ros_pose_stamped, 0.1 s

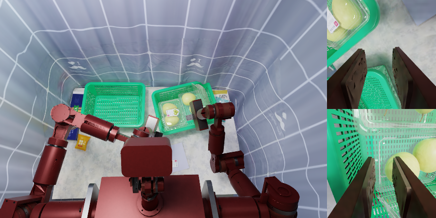R 426 -210 125, 26 6 -96, 94 22 26, 15. L 332 2 188, 27 -12 -96, -89 35 -29, 22. Camera 70 -26 1187, 35 -2 -94, -2 -100 2
right_pose: {position: {x: 0.4256, y: -0.2097, z: 0.1250}, orientation: {x: 0.617, y: 0.775, z: 0.104, w: 0.083}}
right_gripper: {position: 0.0149}
left_pose: {position: {x: 0.3316, y: 0.0023, z: 0.1878}, orientation: {x: -0.557, y: 0.817, z: -0.125, w: 0.079}}
left_gripper: {position: 0.0223}

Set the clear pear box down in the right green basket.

right_pose: {position: {x: 0.4255, y: -0.2088, z: 0.1369}, orientation: {x: 0.619, y: 0.775, z: 0.103, w: 0.082}}
right_gripper: {position: 0.0153}
left_pose: {position: {x: 0.3318, y: 0.0022, z: 0.1879}, orientation: {x: -0.557, y: 0.817, z: -0.125, w: 0.079}}
left_gripper: {position: 0.0219}
